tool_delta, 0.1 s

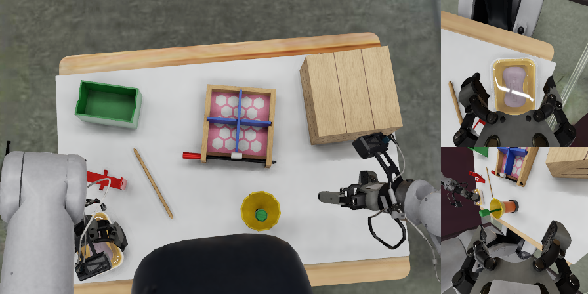R 236 1155 112, -65 73 22, 75 60 28, 120. L -273 1307 -20, 26 82 -52, -92 4 -40, 120. Camera 1345, 0 99 17, 100 0 0

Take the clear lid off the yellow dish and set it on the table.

R500500500500500500501 L499499501501499500473
